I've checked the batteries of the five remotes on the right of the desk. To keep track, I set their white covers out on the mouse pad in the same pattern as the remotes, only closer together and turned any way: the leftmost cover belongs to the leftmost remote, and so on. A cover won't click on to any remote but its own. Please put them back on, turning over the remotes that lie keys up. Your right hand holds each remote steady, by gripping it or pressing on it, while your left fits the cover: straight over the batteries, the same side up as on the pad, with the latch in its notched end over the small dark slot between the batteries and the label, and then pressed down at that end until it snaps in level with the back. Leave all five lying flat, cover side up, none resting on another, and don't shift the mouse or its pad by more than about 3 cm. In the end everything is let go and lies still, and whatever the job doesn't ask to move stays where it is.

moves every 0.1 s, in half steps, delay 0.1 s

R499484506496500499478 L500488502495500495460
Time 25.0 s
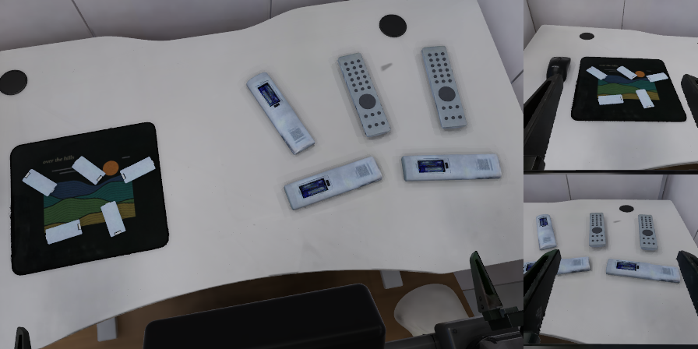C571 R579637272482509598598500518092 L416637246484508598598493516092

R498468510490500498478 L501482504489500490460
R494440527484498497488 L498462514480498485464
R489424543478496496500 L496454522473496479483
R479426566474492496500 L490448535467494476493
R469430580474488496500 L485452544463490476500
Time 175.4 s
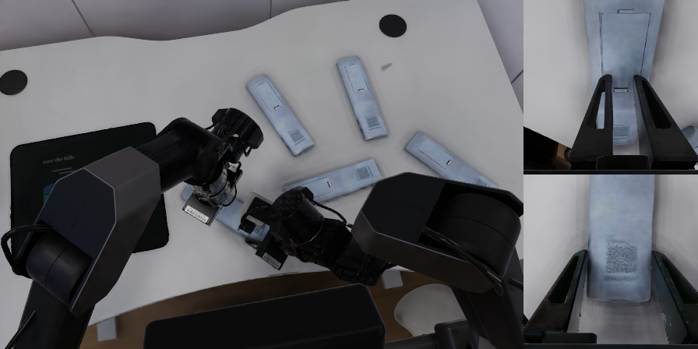C571 R497692290443576532550500587052 L480690299501600502551497586016

R500500500500500500514 L491466494498500500535
L490454496500500498535
R504488499 L490448500502500498521
R504476499 L491446503
R504464499 L492446501
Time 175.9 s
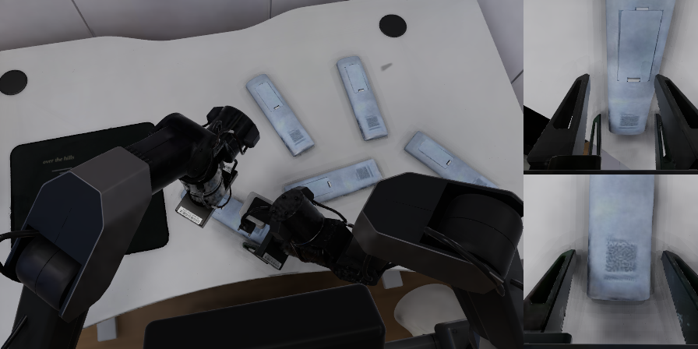C571 R497691290444576532550500587068 L478684297499600500552501586050

R505460497 L490446500
R505460497 L490446500
R505460495 L490446500
R503462494 L494462501
R503466496 L498478502
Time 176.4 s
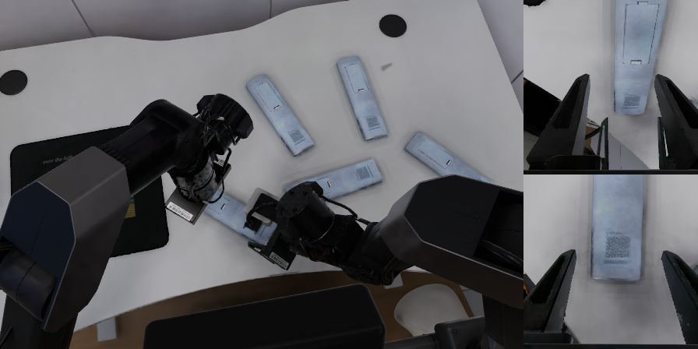C571 R500683289444577531549500587068 L476675296499600500552500586050

R502472498 L498488502
R500484500 L498490502
R500486500 L498490502
R500486498 L498490502
R500482498 L498494500
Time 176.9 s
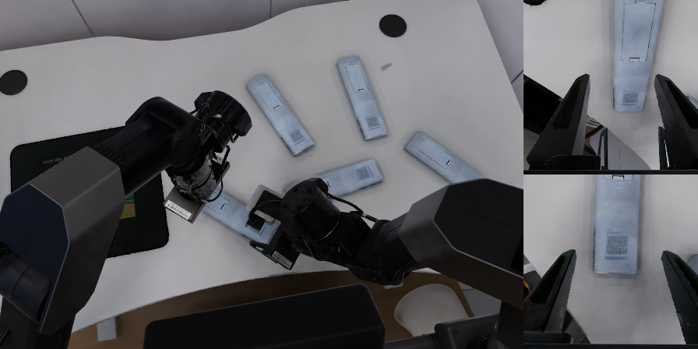C571 R501679289444577531549500587068 L476674297500600501551500586050

R500482498 L500496500
R500482498
R498488500
R498492500
hold
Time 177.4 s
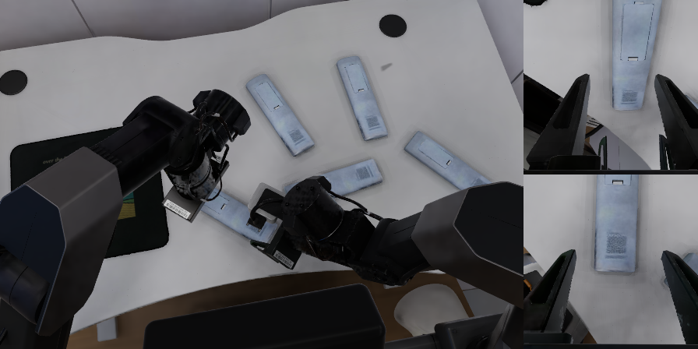C571 R501676288444576532549500587068 L476673297500600501551499586050

hold
hold
hold
hold
hold
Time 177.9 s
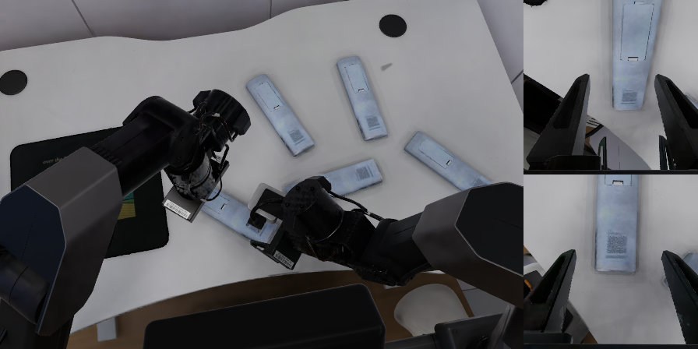C571 R501675288444576532549500587068 L476673297500600501551499586050

hold
hold
hold
hold
hold
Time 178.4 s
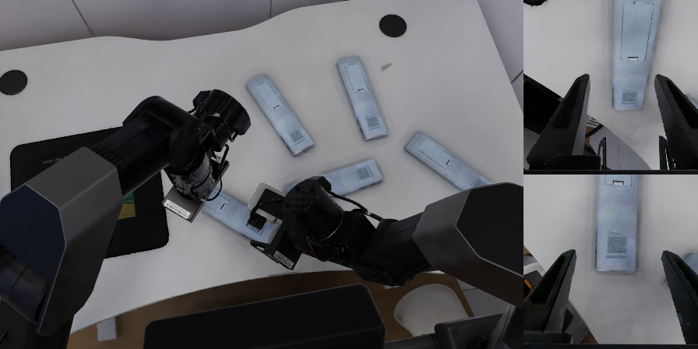C571 R501675288444576532549500587068 L476673297500600501551499586050

hold
hold
hold
hold
hold
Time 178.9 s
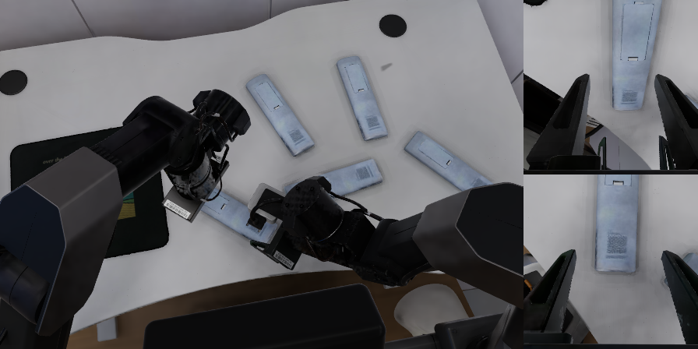C571 R501675288444576532549500587068 L476673297500600501551499586050

done
